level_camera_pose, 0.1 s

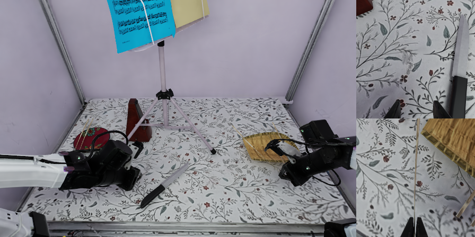R 341 581 384, -25 92 31, 84 4 54, 1. L -157 588 399, 33 78 53, 86 -2 -51, 37. Camera 663, -1 65 76, 100 2 0
R585645346475592531584504554001 L461647350533578553586498449037

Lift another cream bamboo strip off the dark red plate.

R588646349481592535589501545000 L449649352525583550591497459016
